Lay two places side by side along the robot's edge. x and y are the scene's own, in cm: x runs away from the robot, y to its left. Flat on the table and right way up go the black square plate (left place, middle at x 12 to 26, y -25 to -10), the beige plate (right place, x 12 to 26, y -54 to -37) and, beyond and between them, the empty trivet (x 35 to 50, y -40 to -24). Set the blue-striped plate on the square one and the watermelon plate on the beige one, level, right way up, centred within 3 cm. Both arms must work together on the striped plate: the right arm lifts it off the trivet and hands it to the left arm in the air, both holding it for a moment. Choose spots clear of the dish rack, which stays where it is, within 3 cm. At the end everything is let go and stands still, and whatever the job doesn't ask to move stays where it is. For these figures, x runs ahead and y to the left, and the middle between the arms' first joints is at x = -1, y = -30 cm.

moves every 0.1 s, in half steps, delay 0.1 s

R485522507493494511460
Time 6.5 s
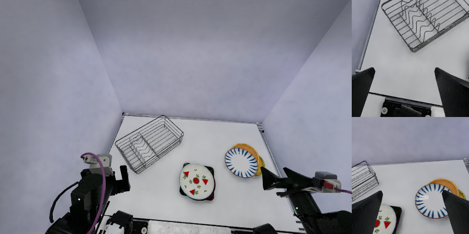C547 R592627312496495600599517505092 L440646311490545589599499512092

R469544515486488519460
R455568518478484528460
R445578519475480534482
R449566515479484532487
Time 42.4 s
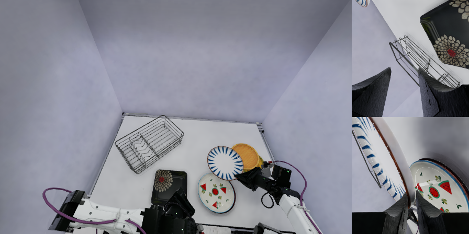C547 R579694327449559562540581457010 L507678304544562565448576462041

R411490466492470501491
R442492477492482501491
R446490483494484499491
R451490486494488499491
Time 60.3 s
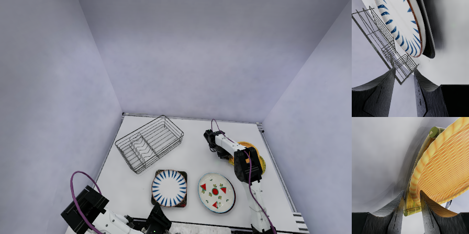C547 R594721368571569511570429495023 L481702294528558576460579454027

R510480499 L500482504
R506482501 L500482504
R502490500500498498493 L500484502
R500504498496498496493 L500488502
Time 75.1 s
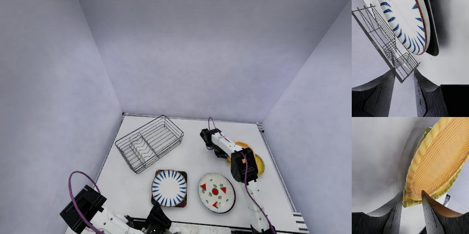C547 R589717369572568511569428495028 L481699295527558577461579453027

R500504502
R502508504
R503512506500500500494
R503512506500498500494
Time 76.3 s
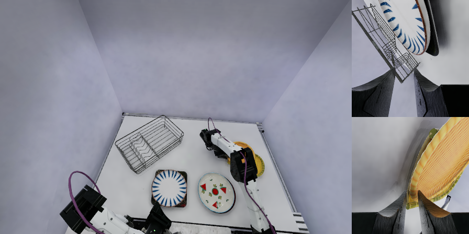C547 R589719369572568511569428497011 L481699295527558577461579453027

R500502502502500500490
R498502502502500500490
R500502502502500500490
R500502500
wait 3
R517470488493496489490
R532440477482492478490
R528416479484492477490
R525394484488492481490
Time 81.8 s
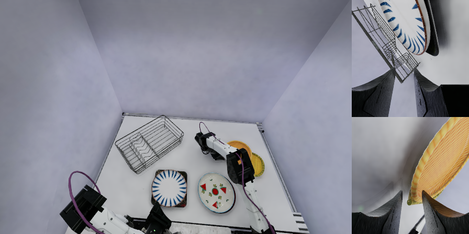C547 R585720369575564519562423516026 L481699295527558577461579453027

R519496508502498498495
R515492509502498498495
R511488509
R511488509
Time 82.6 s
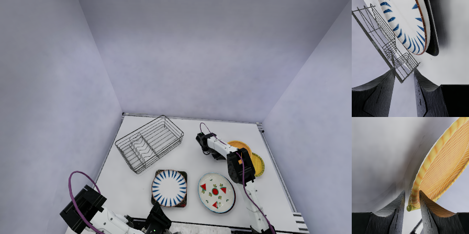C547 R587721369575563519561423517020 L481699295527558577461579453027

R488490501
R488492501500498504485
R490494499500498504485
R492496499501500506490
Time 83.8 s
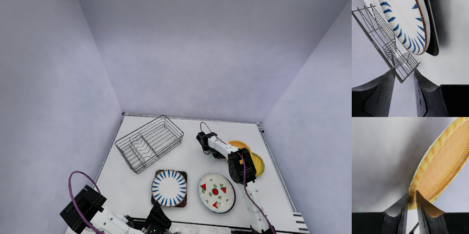C547 R587719370574564520562423517011 L481699295527558577461579453027

R498504498
R498504498
R498504498
R498504498
R498504498
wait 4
R512476499499498490490
R522452500500496480490
R518428500502496480490
R514404503504496480490
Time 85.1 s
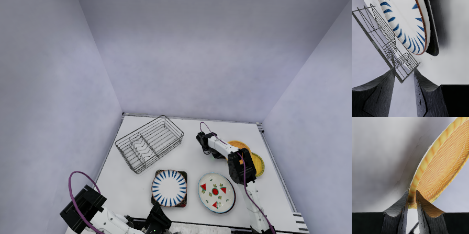C547 R587719369574564519561423518011 L481699295527558577461579453027

R490388505503482484490
R465380509503470488490
R441402509503456494490
R426432509500448500490
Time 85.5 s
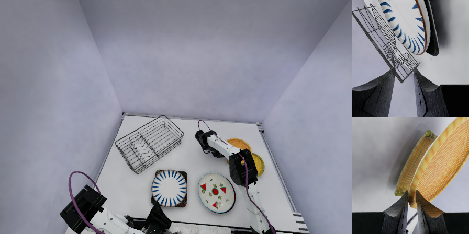C547 R581708369572564527559423525011 L481699295527558577461579453027

R426466501496444500490
R428490502494444503490
R428500504494446505490
R424498505497446506490
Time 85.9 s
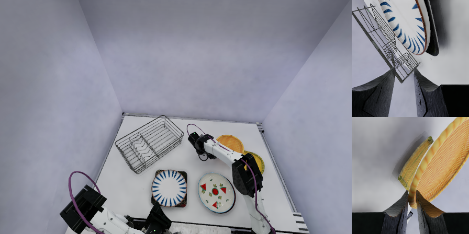C547 R570705365561568541551427545011 L481699295527558577461579453027

R420494507501444508490
R420490507503444508490
R418490507505442508490
R417488512507444507490
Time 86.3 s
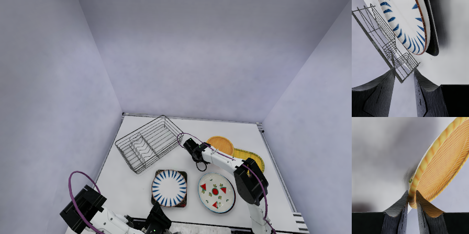C547 R558707362545572553538431561011 L481699295527558577461579453027

R417488510509444507490
R414486508511444507490
R414488506513444507490
R412490506515444507490
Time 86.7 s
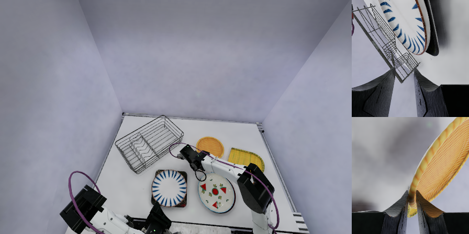C547 R548708358527574562521433571011 L481699295527558577461579453027

R421508509513450507490
R433524512510460505490
R447528517509470505490
R460528520507482507490
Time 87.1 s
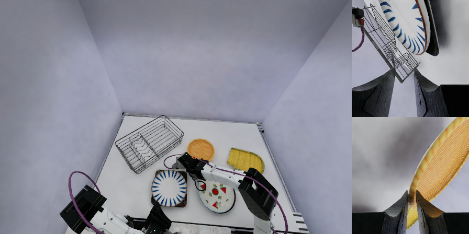C547 R539712355512574566504433574011 L481699295527558577461579453027

R468528521505490508490
R474532520503494508490
R482532518502496504490
R487536511500498502490
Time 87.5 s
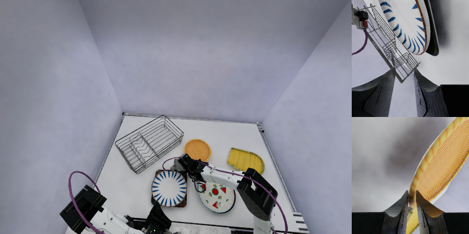C547 R536714356506574567503433574011 L481699295527558577461579453027

R489534509
R489534509500500502490
R489534509498498502490
R489536507
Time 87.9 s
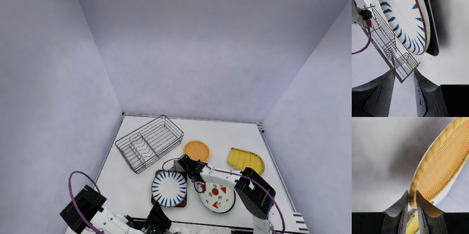C547 R535717356505576565502435576011 L481699295527558577461579453027

R491534507
R491528511
R491524511
R491518513
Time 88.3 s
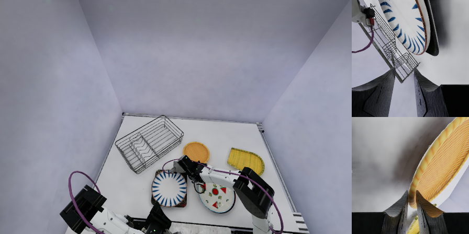C547 R535719355505577564502436577011 L481699295527558577461579453027

R491516513
R491516513
R493516513
R493514513
R495506510
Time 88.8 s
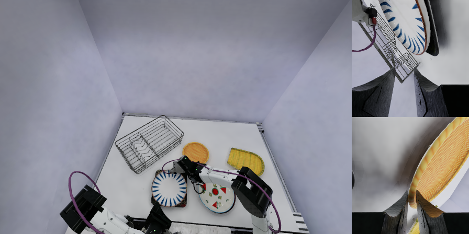C547 R535721355505577564502436577011 L481699295527558577461579453027

R497496510
R499494506
R501494506
R500494504
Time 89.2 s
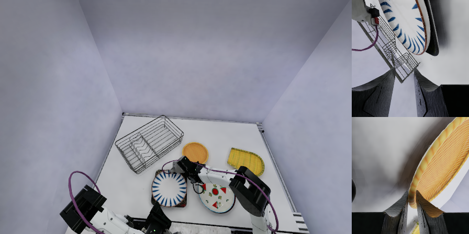C547 R534721356504576565502435576011 L481699295527558577461579453027

R500494504
R500494504
R500494504
R500494504
R500496504
R500496504
R500496504
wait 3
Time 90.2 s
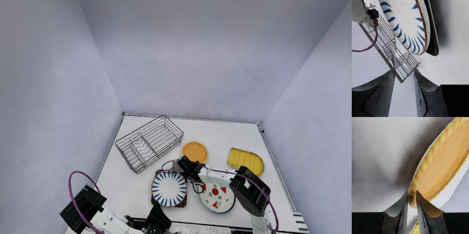C547 R534721357504576565503435576011 L481699295527558577461579453027

R504502498
R502502498
R507512487492498499490
R510524479486498495490
R510522479486498495490
R508520477488496497490
R505502469490498497516
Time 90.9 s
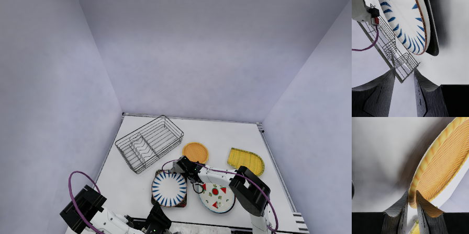C547 R535721356505576564502436576011 L481699295527558577461579453027

R506490457490498497516
R511468441488498495514
R509444427490500497500
R504410433496502502500
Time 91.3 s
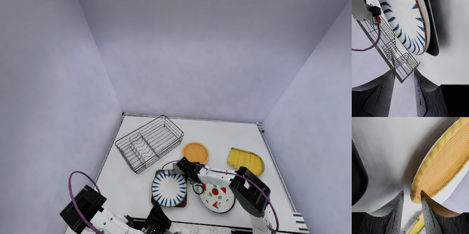C547 R535720352507578562498438578025 L481699295527558577461579453027

R503392444501504506500
R505400465503504508500
R503410484505504508500
R505440490503504506500
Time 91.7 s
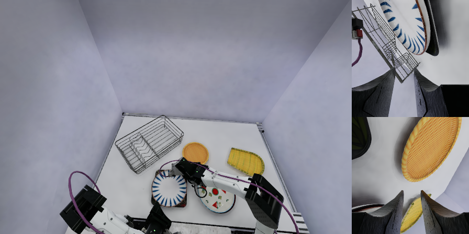C547 R533704348504576565500435576025 L481699295527558577461579453027

R507468485
R509486483
R506492481
R505492484
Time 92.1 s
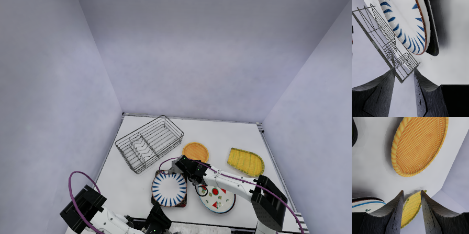C547 R533701348505575566501434575025 L481699295527558577461579453027

R503492484496502504500
R501490486
R501492490
R499498494
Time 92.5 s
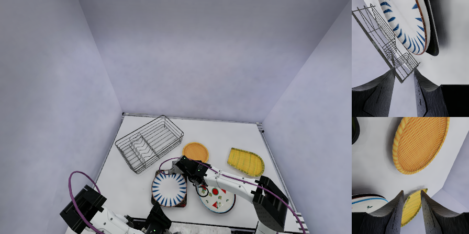C547 R534700347505575566502434575025 L481699295527558577461579453027

R500504496
R498508496
R498508498
R498508498
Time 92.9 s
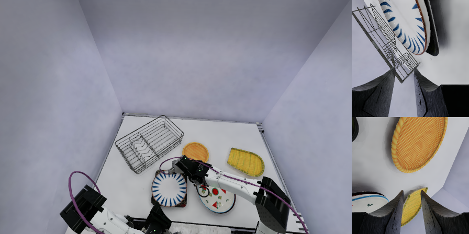C547 R534699347505575566503434575025 L481699295527558577461579453027

R498508498
R498506498
R500506500
R500506500
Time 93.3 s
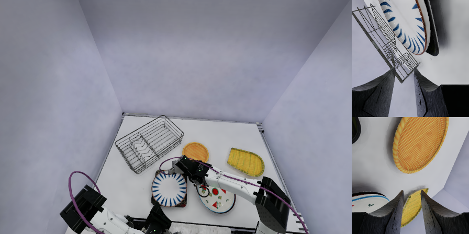C547 R534699346504576565503435576025 L481699295527558577461579453027

R500506500
R500504500
R500504500
R502504500
R500504500
R502504500
R502504500
R500504500
R500504500
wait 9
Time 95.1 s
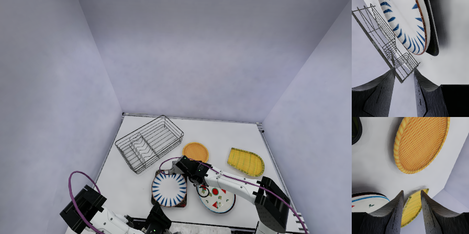C547 R533700346504576565503435576025 L481699295527558577461579453027

done
